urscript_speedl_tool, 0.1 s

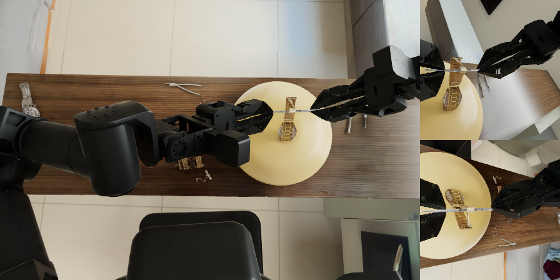R 238 678 208, -64 76 -4, -2 3 100, 4. L 133 670 198, 80 50 33, 1 54 -84, 3. Camera 840, 2 98 20, 100 -2 0

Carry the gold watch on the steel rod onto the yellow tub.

speedl(in_tool([-0.042, 0.080, 0.047, 0.00, 0.00, 0.00]), a=5) # right
rq_move(255) # right
speedl(in_tool([-0.077, -0.030, 0.059, 0.00, 0.00, 0.00]), a=5) # left
rq_move(255) # left
